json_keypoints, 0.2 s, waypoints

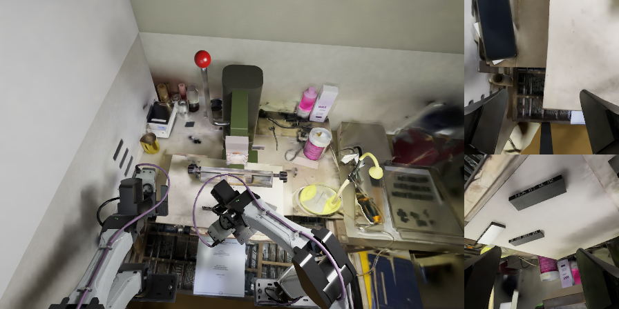R 236 -96 82, 21 -3 -98, 73 67 14, 87. L 257 236 89, 70 0 -71, -1 -100 -1, 87. Camera -83 -37 947, 54 0 -84, 4 -100 2
{"right": {"points": [210.2, -92.7, 199.2, 196.8, -132.1, 74.6, 274.9, -60.5, 89.5]}, "left": {"points": [173.0, 235.8, 174.5, 256.8, 182.6, 88.5, 258.2, 289.1, 89.9]}}

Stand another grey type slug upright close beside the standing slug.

{"right": {"points": [200.3, -71.6, 170.7, 214.0, -123.5, 50.8, 267.1, -31.7, 64.9]}, "left": {"points": [168.0, 258.6, 193.4, 249.6, 201.2, 108.0, 254.4, 307.9, 107.6]}}
